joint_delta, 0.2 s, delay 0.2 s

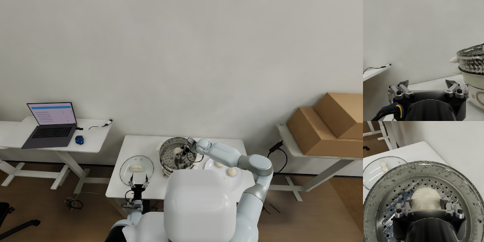R joints 31 57 -81 83 83 -28 -12, 609 14 213, 33 56 -76, 86 -51 0, 67. L joints 98 -90 -38 -116 10 -9 -1, 423 284 196, 99 11 -5, 9 -96 -25, 91. Camera -79 8 1292, 69 -1 -73, 2 -100 3

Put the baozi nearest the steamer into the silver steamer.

R477523467475503539508489
